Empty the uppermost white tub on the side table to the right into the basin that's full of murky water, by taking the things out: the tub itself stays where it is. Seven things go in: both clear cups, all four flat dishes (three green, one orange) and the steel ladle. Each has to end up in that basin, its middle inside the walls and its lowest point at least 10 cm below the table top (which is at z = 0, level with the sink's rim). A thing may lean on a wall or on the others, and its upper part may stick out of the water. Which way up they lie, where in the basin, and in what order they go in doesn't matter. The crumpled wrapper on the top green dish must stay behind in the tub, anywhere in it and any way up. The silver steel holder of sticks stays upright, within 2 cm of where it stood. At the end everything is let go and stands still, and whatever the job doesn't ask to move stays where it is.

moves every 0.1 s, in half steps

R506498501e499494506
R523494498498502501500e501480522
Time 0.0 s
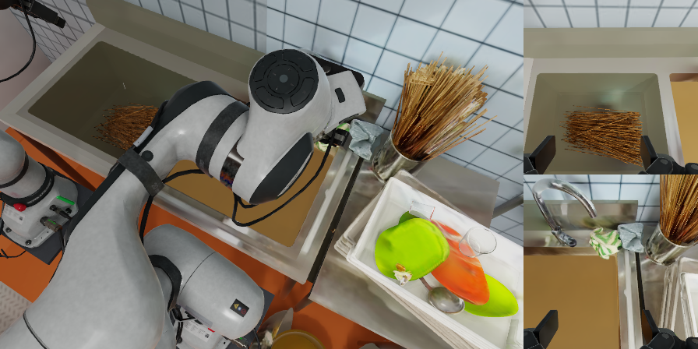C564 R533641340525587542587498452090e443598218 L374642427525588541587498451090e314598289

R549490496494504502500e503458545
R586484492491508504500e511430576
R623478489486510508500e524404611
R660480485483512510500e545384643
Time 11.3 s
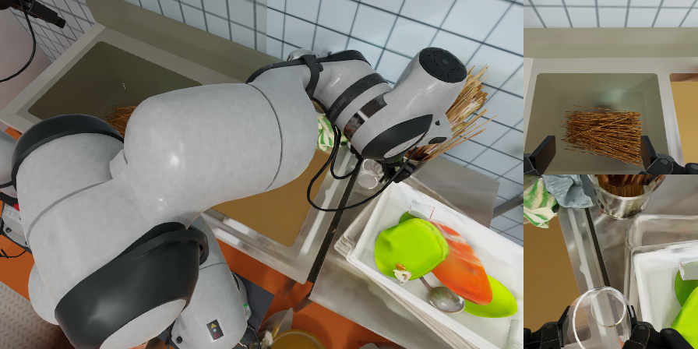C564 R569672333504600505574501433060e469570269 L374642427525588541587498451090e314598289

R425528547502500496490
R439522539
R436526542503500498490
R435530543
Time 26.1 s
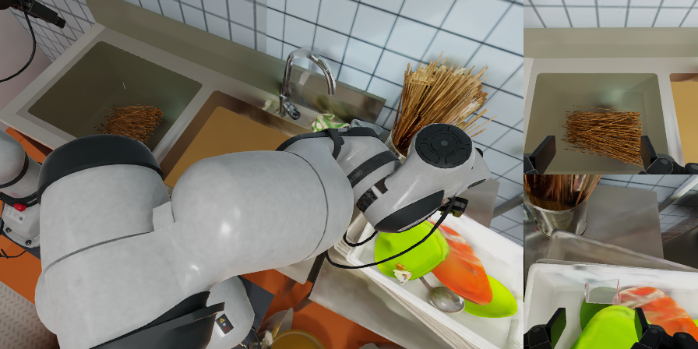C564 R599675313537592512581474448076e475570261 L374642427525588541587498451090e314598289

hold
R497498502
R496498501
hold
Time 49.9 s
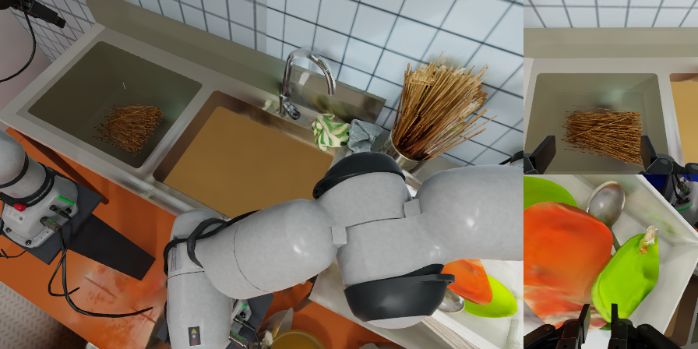C564 R617677291443582510420442514026e542602275 L374642427525588541587498451090e314598289

R496498498
R496498498
R496498501
R496498501
R496498501
R496498501
R494520502502498499500
R490540503
R482558503
R476568505
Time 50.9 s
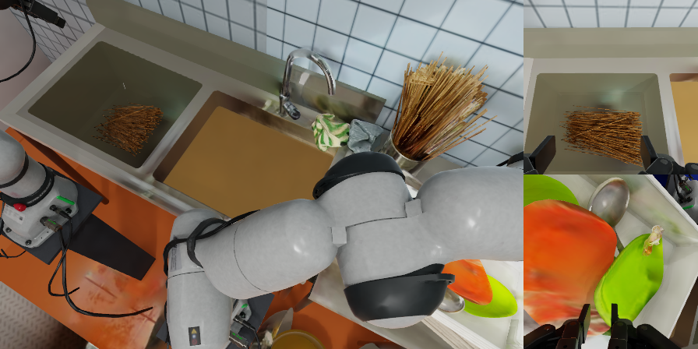C564 R616682291442581510420442515026e542602275 L374642427525588541587498451090e314598289

R472558506
R469546505502496496500
R471530504502496496500
R472522503501496494500
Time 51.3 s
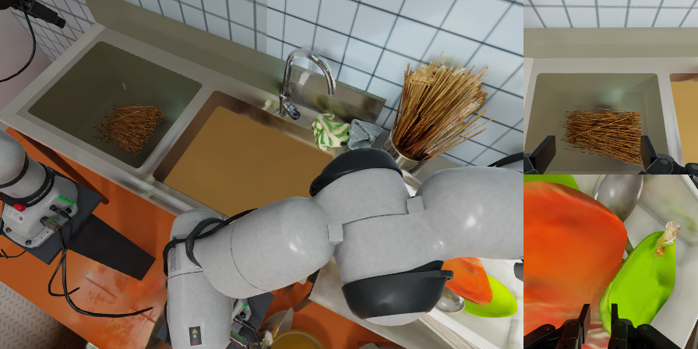C564 R613689292442581509421441515026e540600276 L374642427525588541587498451090e314598289

R478516501501496494500
R482512499501496494500
R488508497501496494500
R492508496502496496500
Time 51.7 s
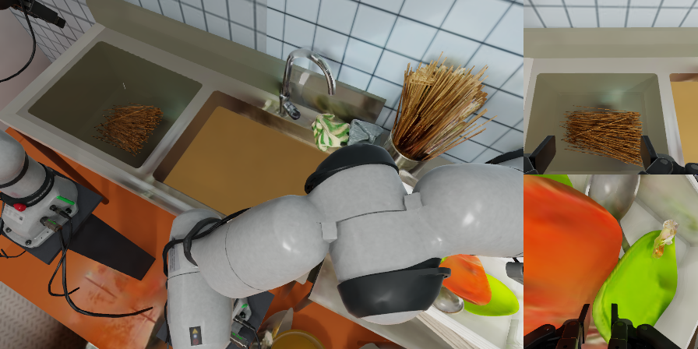C564 R610690293442581509420441515026e539598276 L374642427525588541587498451090e314598289

R495508496502496496500
R496508495502496496500
R498508497502496496500
R498508497
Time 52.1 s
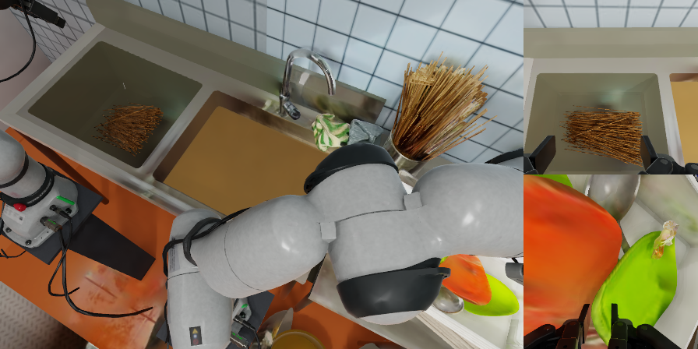C564 R610690292442581509420441514026e538598276 L374642427525588541587498451090e314598289

R498508497
R498506497
R498506497499500498474
R498506497499500498474
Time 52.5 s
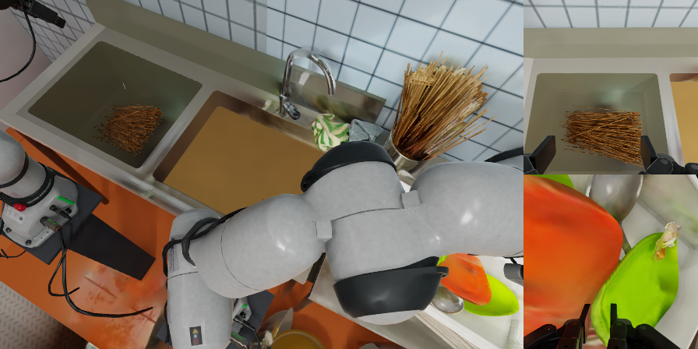C564 R610691292443582509419443513025e537597276 L374642427525588541587498451090e314598289

R499506498500500500476
R503502500500500500484
R503502500500500500484
R504502502500500500484
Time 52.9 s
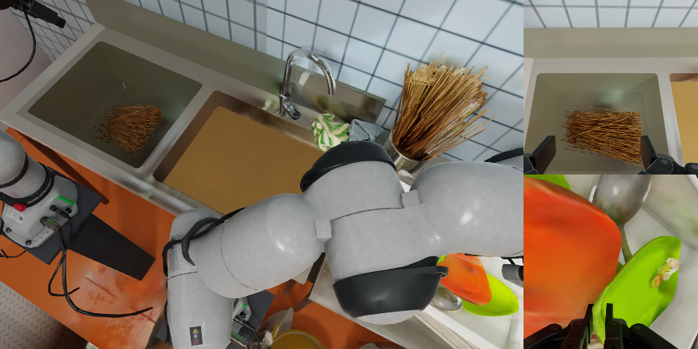C564 R609691292443582509419442513016e537597276 L374642427525588541587498451090e314598289

R504502502
R504502502
R506502501
R506502501
R504472499
R503444500
R503396500
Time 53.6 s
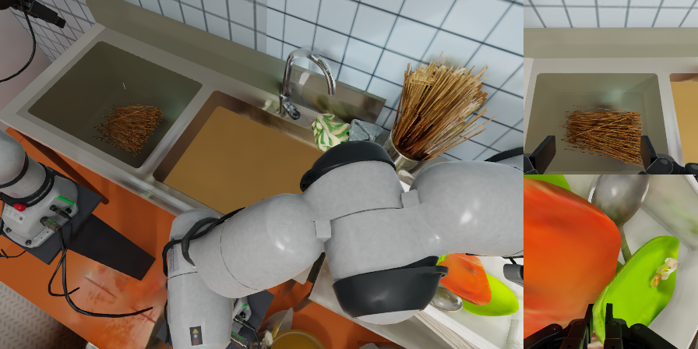C564 R610689292443582509419443513015e536596276 L374642427525588541587498451090e314598289

R500356500
R491342501497500490486
R485344503496502481489
R469364505494502468492
